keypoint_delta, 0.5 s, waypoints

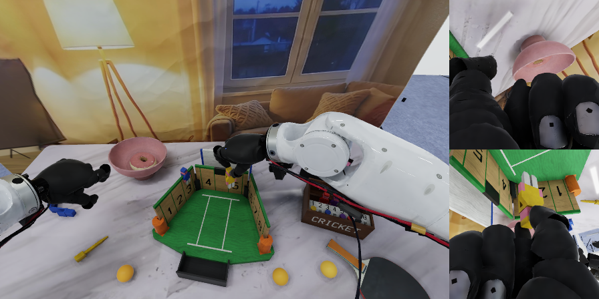R 3 394 336, -35 92 -16, 39 0 -92, 13, tips -50 -118 188, -40 -138 195, -50 -116 104, -25 -109 113, -14 -106 107. L -325 418 299, 19 95 24, 3 -25 97, 33, tips -24 117 209, -10 148 210, -23 116 122, -2 109 119, 11 106 111. Camera 619, -1 69 72, 100 2 0

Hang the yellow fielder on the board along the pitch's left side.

R315508495528499445534499482t500500500i500500500 L500500500500499504500501495t500500500i500499500
